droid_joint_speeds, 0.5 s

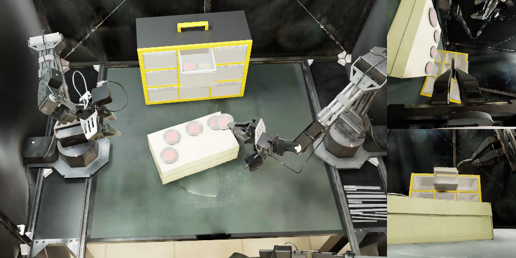R joints 33 -1 42 -100 63 35, -37 -50 215, 50 85 -18, 1 21 98, 11. L joints -77 -52 43 46 97 -84, -56 305 265, 14 -68 -72, 97 23 -2, 61. Camera -747 101 1264, 56 -3 -83, -4 -100 0

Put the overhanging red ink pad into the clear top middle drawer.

[-0.71, -0.36, -0.54, 1.43, -0.87, -2.05, 1.00, 0.00, 0.00, 0.00, 0.00, 0.00, 0.00, 0.00]
